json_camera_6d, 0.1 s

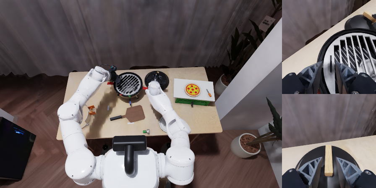R 129 -136 1379, 16 -48 86, 98 14 -10, 27. L -168 -125 1316, 41 -5 91, 76 56 -32, 23. Camera 1224, -1 -50 -87
{"right": {"position": [0.129, -0.136, 1.379], "rotation": [0.071, -0.864, -0.499, 0.984, 0.141, -0.105], "gripper": 0.027}, "left": {"position": [-0.168, -0.125, 1.316], "rotation": [0.495, -0.826, -0.269, 0.764, 0.561, -0.318], "gripper": 0.023}}

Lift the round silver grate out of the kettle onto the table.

{"right": {"position": [0.127, -0.132, 1.370], "rotation": [0.072, -0.863, -0.500, 0.985, 0.142, -0.103], "gripper": 0.028}, "left": {"position": [-0.164, -0.124, 1.323], "rotation": [0.496, -0.826, -0.267, 0.763, 0.562, -0.321], "gripper": 0.024}}
